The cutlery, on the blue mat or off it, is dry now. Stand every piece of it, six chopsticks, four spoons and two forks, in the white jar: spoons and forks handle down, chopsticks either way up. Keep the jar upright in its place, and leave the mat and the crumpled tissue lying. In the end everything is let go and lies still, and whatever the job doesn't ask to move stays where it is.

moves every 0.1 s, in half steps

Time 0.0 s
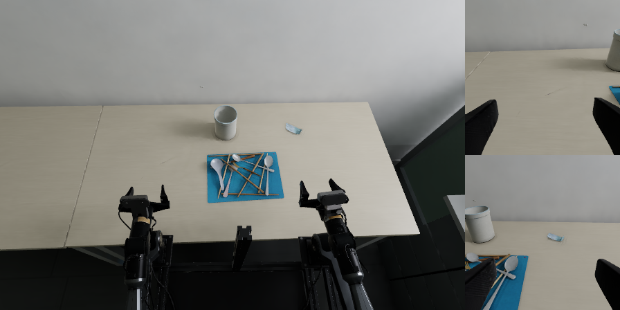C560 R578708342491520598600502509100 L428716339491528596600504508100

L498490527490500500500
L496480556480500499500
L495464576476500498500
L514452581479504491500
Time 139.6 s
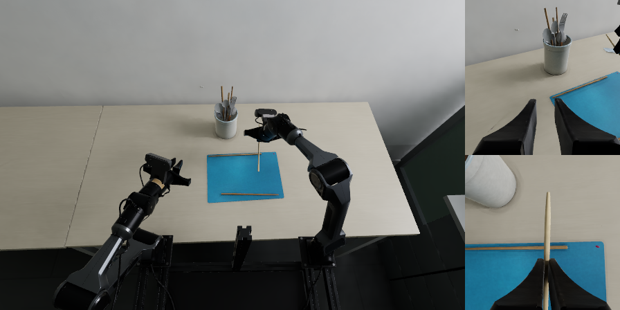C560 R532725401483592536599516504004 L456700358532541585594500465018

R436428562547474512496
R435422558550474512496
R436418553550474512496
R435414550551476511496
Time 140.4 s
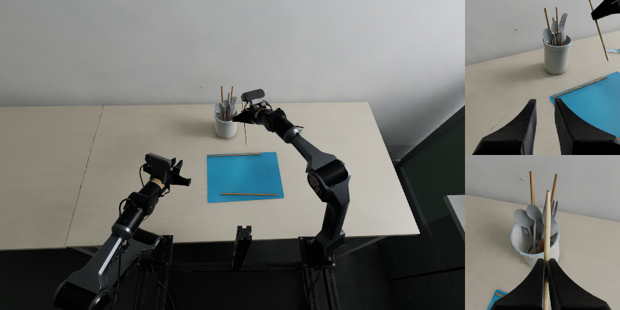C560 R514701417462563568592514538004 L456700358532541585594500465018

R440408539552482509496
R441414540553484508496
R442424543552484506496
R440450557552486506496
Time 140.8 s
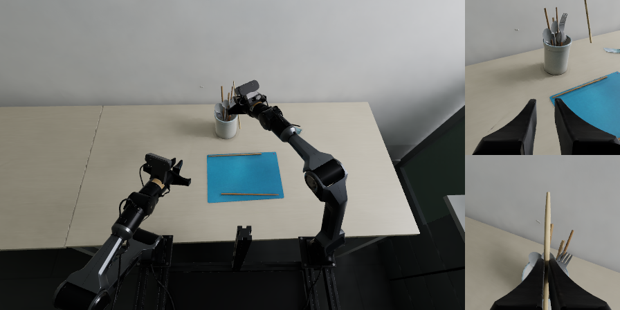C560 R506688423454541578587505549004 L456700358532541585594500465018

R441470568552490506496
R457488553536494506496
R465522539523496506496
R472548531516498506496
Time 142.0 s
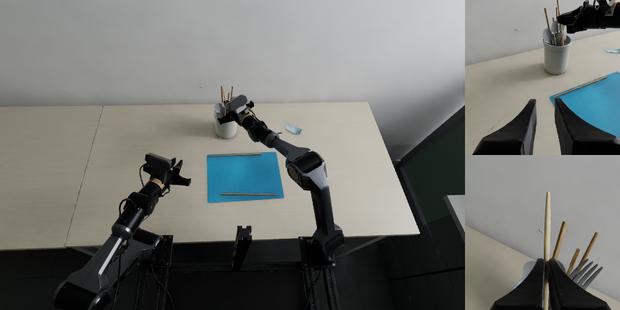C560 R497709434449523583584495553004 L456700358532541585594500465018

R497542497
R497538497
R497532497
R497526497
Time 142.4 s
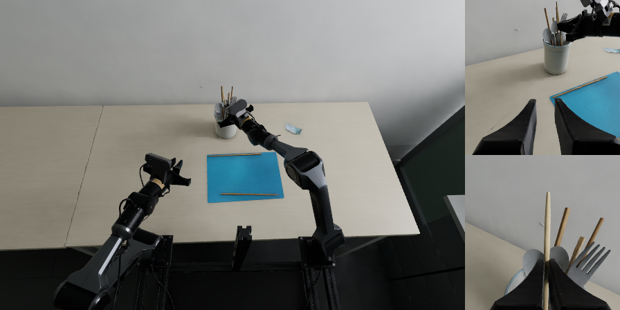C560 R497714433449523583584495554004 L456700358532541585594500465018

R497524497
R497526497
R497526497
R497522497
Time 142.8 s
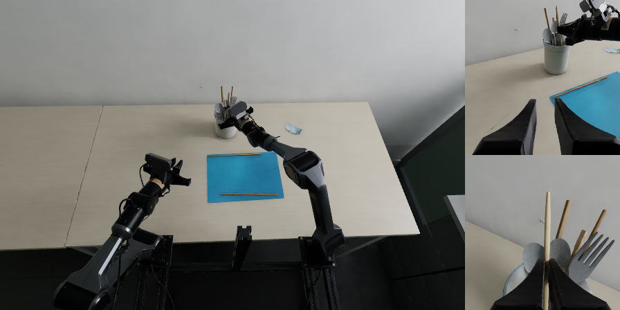C560 R497717433449523583584495554004 L456700358532541585594500465018

R498516499
R498512499
R498508499
R496510499
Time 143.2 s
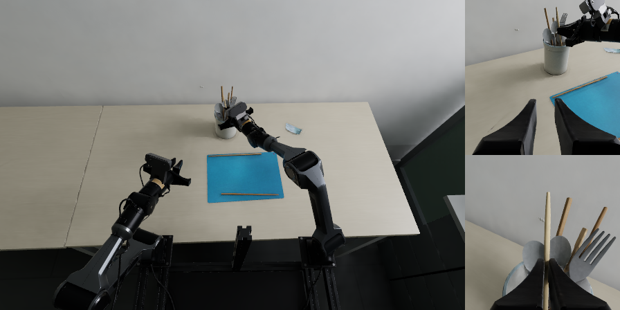C560 R497717433449522583584495554004 L456700358532541585594500465018

R496510499
R497508497
R498506499
hold
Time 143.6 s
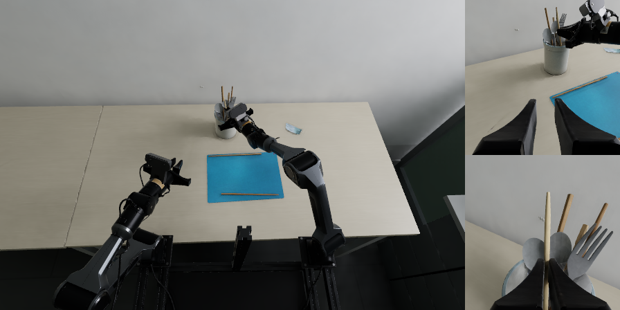C560 R497718433449522583584495553004 L456700358532541585594500465018

hold
hold
hold
R500498500500500500518
R500498500500500500518
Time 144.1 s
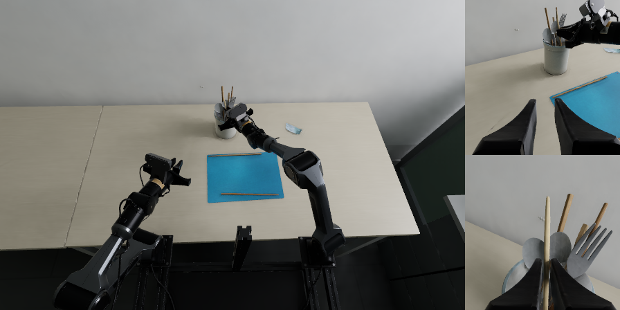C560 R497718433449521583585495553014 L456700358532541585594500465018

R507494488500500500513
R516490474
R527486455496500492500
R536474444496498486500
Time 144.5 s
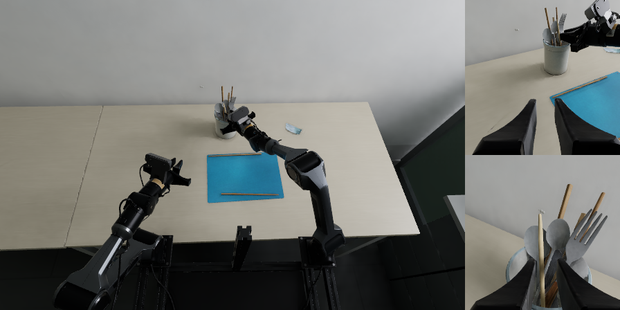C560 R501719428449525583584494553021 L456700358532541585594500465018

R539472436493496474500
R540482432488492464500
R530504442483490458500
R521520452480488455500
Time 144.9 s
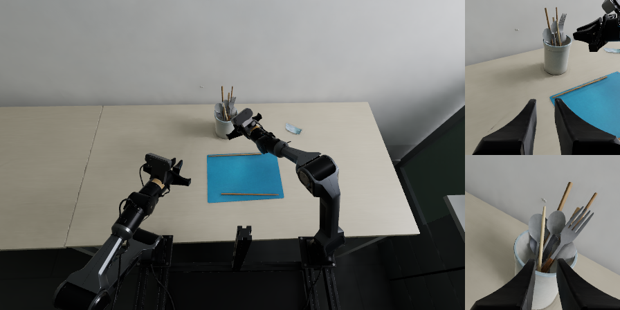C560 R506717419452538579581484557021 L456700358532541585594500465019

R508534465480486455500
R501540470480484455500
R491536477482480456500
R487534481480478458500
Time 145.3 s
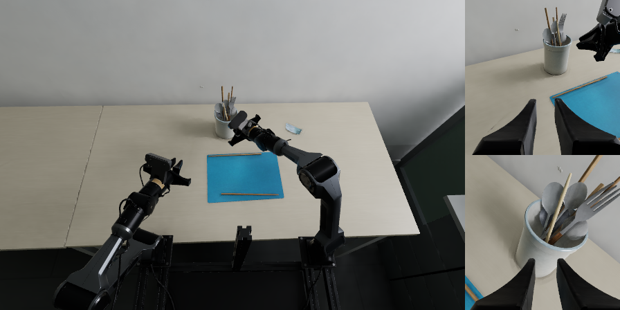C560 R507722415456555572571473564021 L456700358532541585594500465019

R481540482479474459500
R481546479475474461500
R481546476476474463500
R480546474476474463500
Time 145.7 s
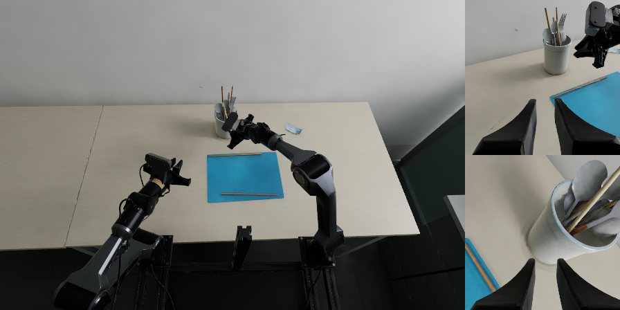C560 R504730412461572557554468578021 L456700358532541585594500465019

R483544470476472463500
R486542470476470463500
R488540467478468464500
R491538464477468465500
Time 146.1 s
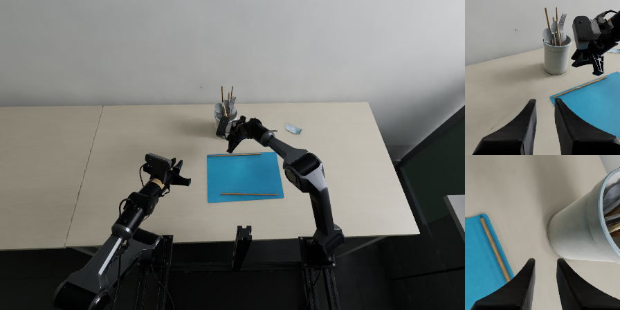C560 R501737409468585542534470589021 L456700358532541585594500465019

R493536461475468467500
R494534457475466467500
R498534455474466468500
R498534455474466471500
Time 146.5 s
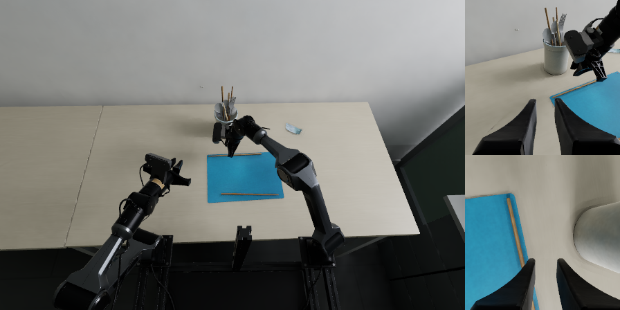C560 R500743403476594525513477596021 L456700358532541585594500465019

R502522466481476479500
R503522474486482483500
R504522480487488487500
R503522484489490488500
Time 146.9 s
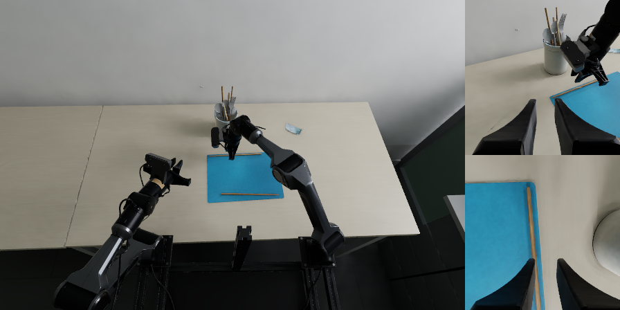C560 R500748400481597517502484599021 L456700358532541585594500465019

R503520484490490490500
R503516484492492491500
R504512485491492492500
R503512487491492492500
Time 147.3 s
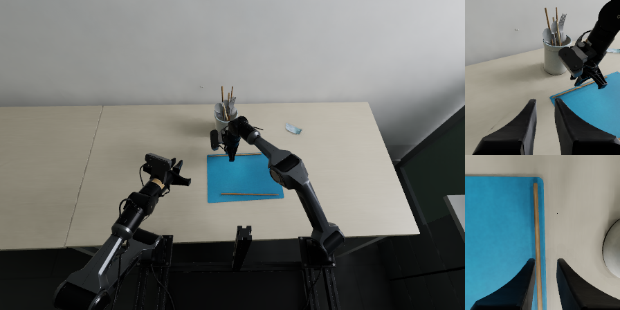C560 R499751400484598513498486599021 L456700358532541585594500465019

R504512485492492491500
R504508485492494494500
R503502487494496495500
R502498491
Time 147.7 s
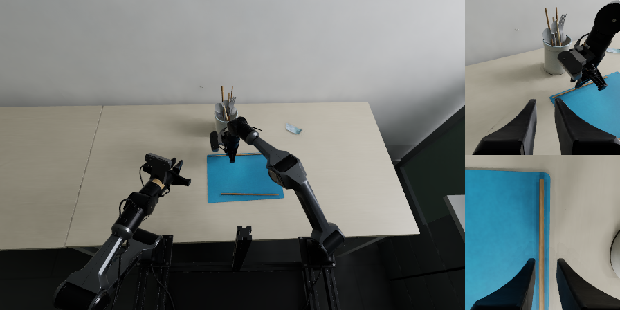C560 R500753399485598511495488599021 L456700358532541585594500465019

R502496491
R502496491
R503496490
R502496491
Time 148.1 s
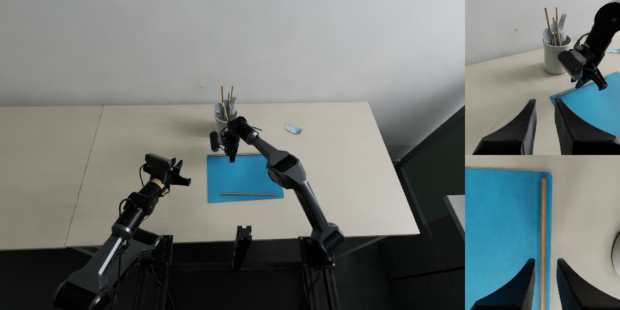C560 R500753398486599509495490599021 L456700358532541585594500465019

R499498494
R500496497
hold
hold
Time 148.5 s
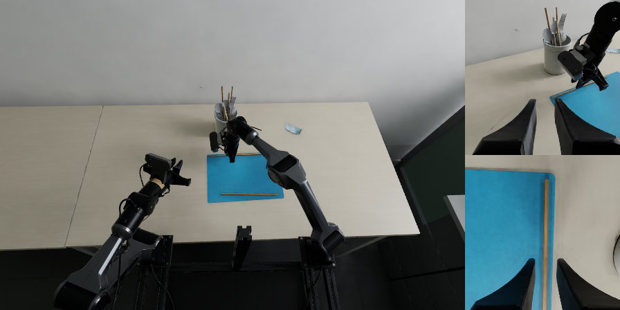C560 R500752398486599509494490599021 L456700358532541585594500465019

hold
R502512501
R500522503
R499526504
R500530503
R501528506
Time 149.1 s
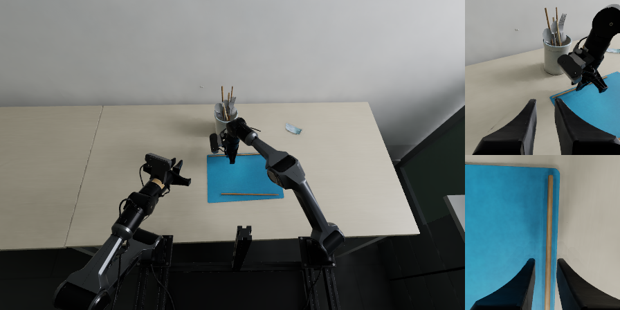C560 R500755397488599507494492599021 L456700358532541585594500465019

R499526507
R499526507
R499528507
R501526506
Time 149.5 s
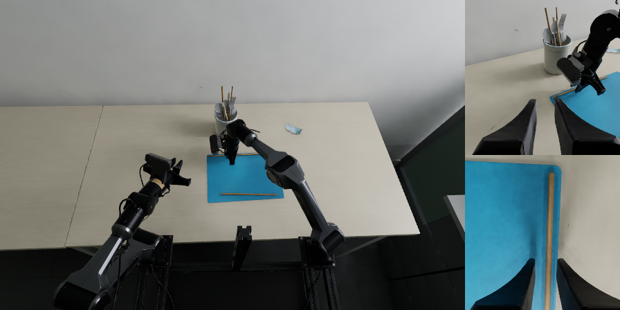C560 R500758398487599508494491599021 L456700358532541585594500465019

R501520506
R501514506
R501510506
R501508506
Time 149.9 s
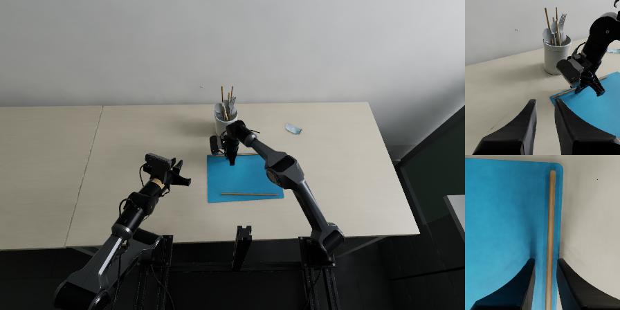C560 R500759398487599508493491599021 L456700358532541585594500465019

R501508506
R501508506
R500506503
hold
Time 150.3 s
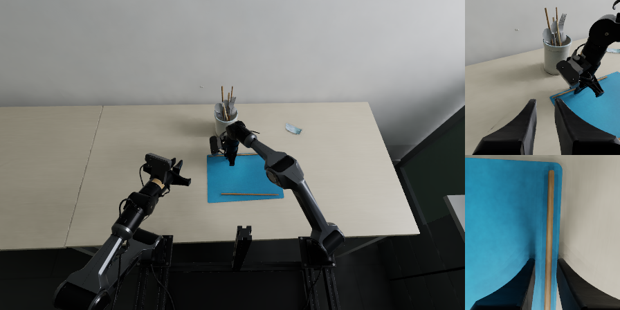C560 R500760398487599508494491599021 L456700358532541585594500465019

hold
hold
R500500500502498501478
R500498500502498501478
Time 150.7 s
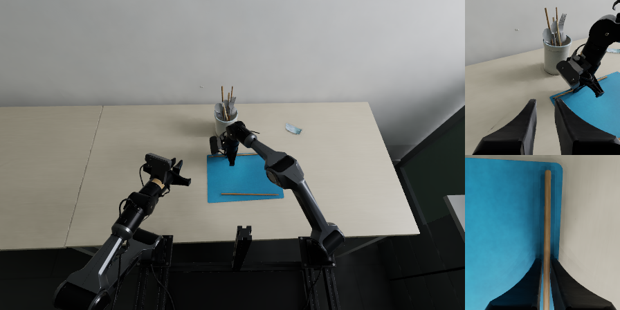C560 R500760398487599508493491599008 L456700358532541585594500465019

R500498500500500500491
R500496500500500500495
R500478500500500500495
R500460500500500500495
R500416500505500504495
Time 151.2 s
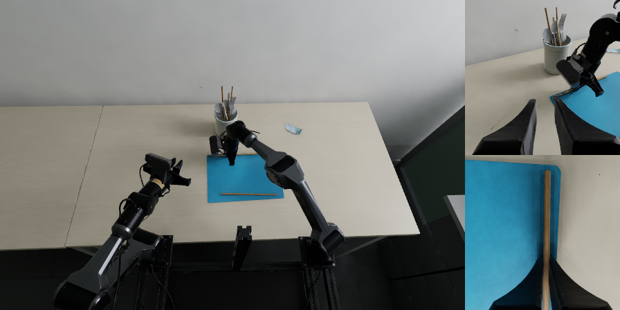C560 R499760398486599509493490599005 L456700358532541585594500465019

R500378500509500508495
R499396502509500508495
R500436500505502504495
R503474497
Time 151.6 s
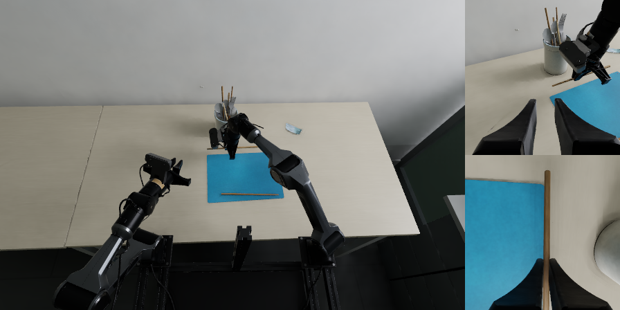C560 R499746399483598514493485599005 L456700358532541585594500465019

R504488495
R503488497
R503488497
R501488498
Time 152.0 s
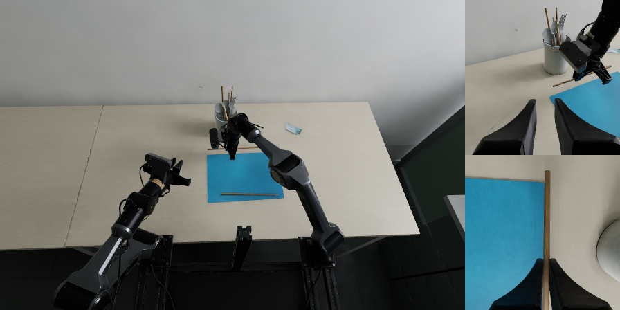C560 R499745399483598513493486599005 L456700358532541585594500465019

R502490501
R502492501
R500494500
R500496500
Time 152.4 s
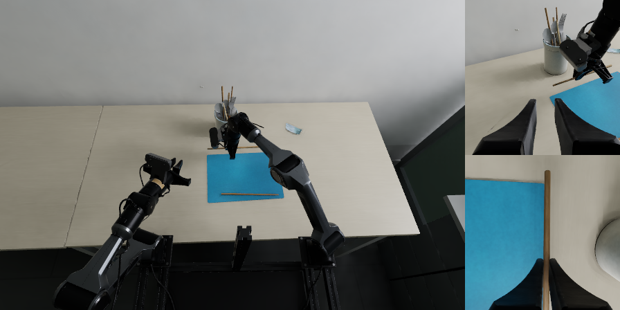C560 R499744399483598513494486599005 L456700358532541585594500465019

hold
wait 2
R501468506508508509495
R499434514516518518495
R498426527522528523495
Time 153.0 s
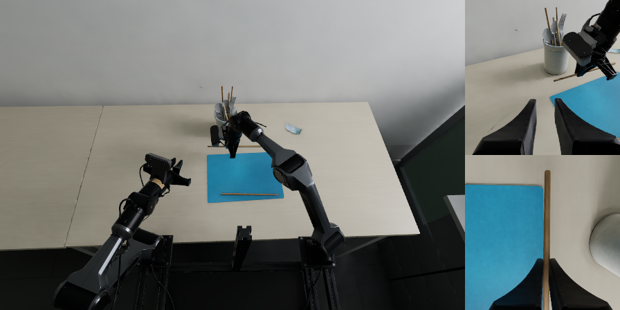C560 R500740398482597515497484599005 L456700358532541585594500465019

R496432543526532529495
R498446550524534530495
R504454552523534529495
R507454552524532530495
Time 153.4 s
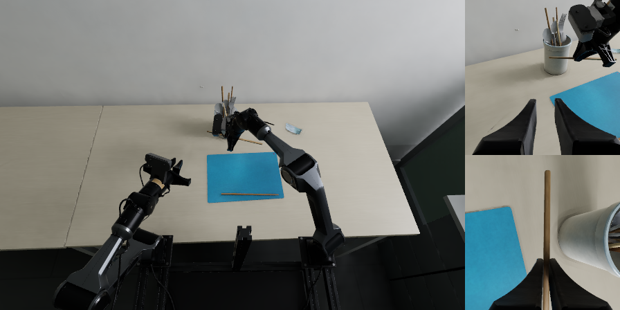C560 R499729404471590532518473595005 L456700358532541585594500465019

R507450552524532530495
R508446550525530533495
R509444549525530533495
R512442546523530535495
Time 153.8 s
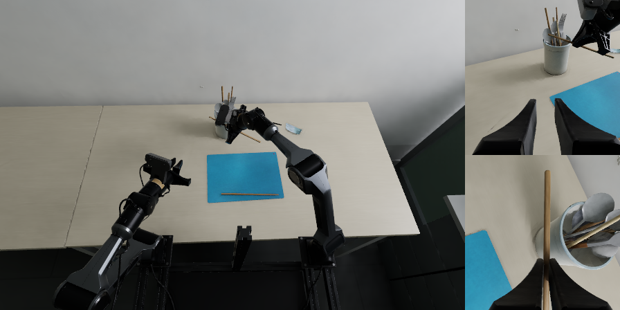C560 R500720411464580547539467586005 L456700358532541585594500465019

R513440544525528536495
R517438542525528536495
R518436541524526537495
R519432536525524539495
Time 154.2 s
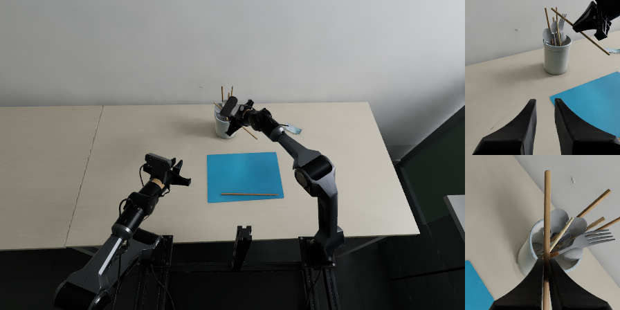C560 R502709417458565563560467573005 L456700358532541585594500465019

R520430535525524539495
R521430531524522540495
R521428528523520542495
R522428526524518543495
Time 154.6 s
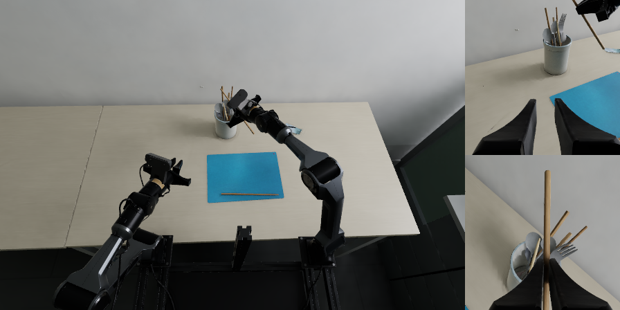C560 R505698421454548575574474562005 L456700358532541585594500465019

R521428525523518545495
R521430525524516543495
R522430523525516542495
R518436528526512544495
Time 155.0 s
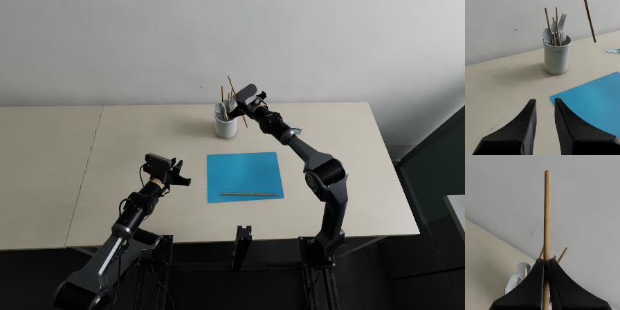C560 R507687425453529583584487552005 L456700358532541585594500465019

R513440531524508546495
R492464548523504545495
R472492565523502542495
R474510557517502530495
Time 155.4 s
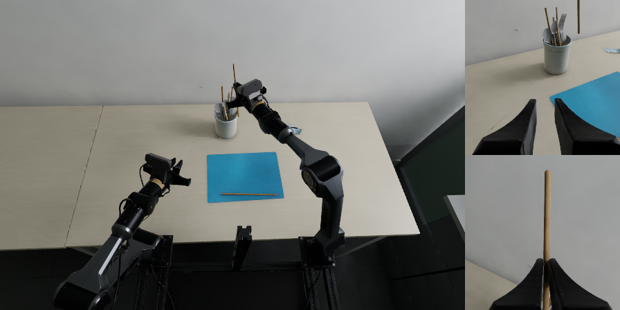C560 R507680431452510587587499549005 L456700358532541585594500465019

R483538540510502519495
R490556528507500511495
R491564526506500508495
R496578517506500505495
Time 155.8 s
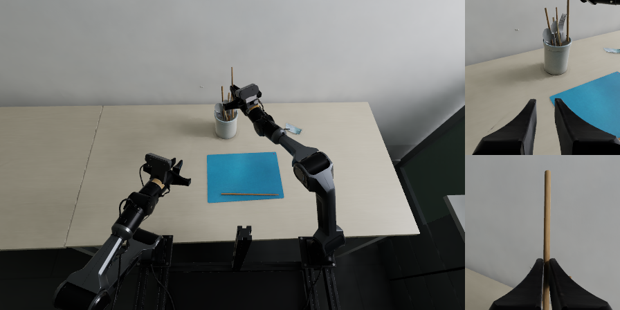C560 R504690437452504587588506548005 L456700358532541585594500465019

R501584511506502502495
R505582504506502502495
R506564502
R506556502
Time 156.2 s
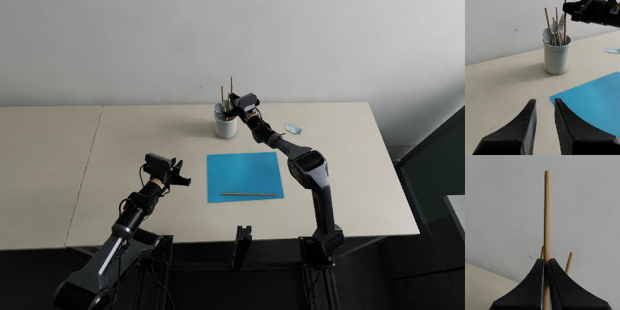C560 R503701437452503587587506548005 L456700358532541585594500465019

R506548502
R507546501
R509544502
R507540501
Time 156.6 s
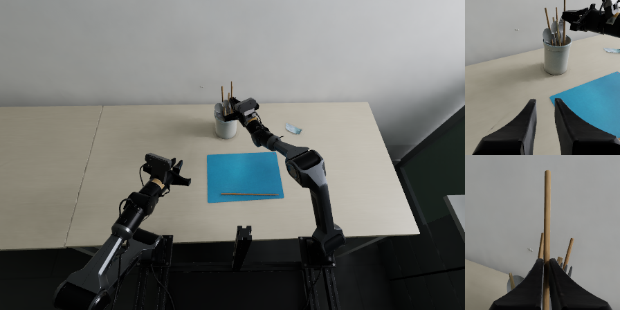C560 R503707437452503587587506548005 L456700358532541585594500465019

R509532502
R507530501
R507528501
R507530501
